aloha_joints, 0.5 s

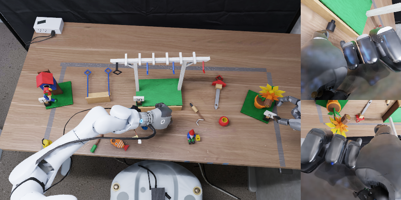R joints -121 -55 57 -116 8 10 20, 422 -412 266, 25 52 -81, -92 38 -4, 41, tips -49 -140 237, -46 -188 236, -20 -146 137, 1 -146 132, 19 -154 122. L joints 33 43 46 -117 110 -47 -2, 467 4 62, 64 4 -77, 7 -100 0, 37, tips -37 147 233, -35 192 234, -8 146 136, 12 148 131, 31 153 121. Camera 26 25 1133, 43 2 -90, 5 -100 0
[0.571, 0.756, 0.795, -2.040, 1.914, -0.817, -0.040, 0.38, -0.037, 0.147, 0.233, -0.035, 0.192, 0.234, -0.008, 0.146, 0.136, 0.012, 0.148, 0.131, 0.031, 0.153, 0.121, -2.106, -0.952, 0.993, -2.033, 0.140, 0.170, 0.347, 0.44, -0.049, -0.140, 0.237, -0.046, -0.188, 0.236, -0.020, -0.146, 0.137, 0.001, -0.146, 0.132, 0.019, -0.154, 0.122]

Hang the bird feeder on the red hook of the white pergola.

[0.745, 0.910, 0.592, -2.154, 1.670, -0.729, -0.121, 0.41, -0.036, 0.147, 0.233, -0.035, 0.192, 0.234, -0.008, 0.146, 0.136, 0.012, 0.148, 0.131, 0.031, 0.153, 0.121, -1.990, -0.940, 0.674, -2.143, 0.042, -0.022, -0.076, 0.46, -0.049, -0.140, 0.237, -0.045, -0.188, 0.236, -0.020, -0.146, 0.137, 0.001, -0.146, 0.132, 0.019, -0.154, 0.122]
